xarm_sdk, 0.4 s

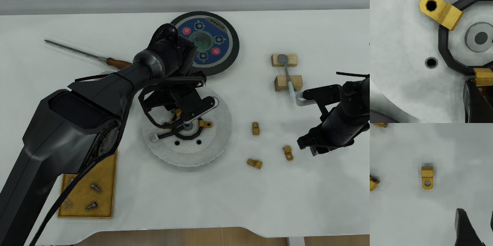R 293 -287 68, -1 0 -100, 24 -97 0, 30. L 411 21 51, 0 1 -100, -49 87 1, 15. Camera 8 34 863, 41 -4 -91, -5 -100 2
right.set_servo_cartesian([293.4, -287.3, 68.1, 179.9, 0.5, 13.6])
right.set_gripper_position(256)
left.set_servo_cartesian([411.3, 21.4, 50.7, 179.2, 0.3, -150.6])
left.set_gripper_position(127)

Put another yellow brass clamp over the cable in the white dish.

right.set_servo_cartesian([293.3, -287.2, 68.2, 179.9, 0.6, 13.6])
right.set_gripper_position(263)
left.set_servo_cartesian([415.7, 22.5, 55.7, 180.2, 0.3, -150.5])
left.set_gripper_position(0)
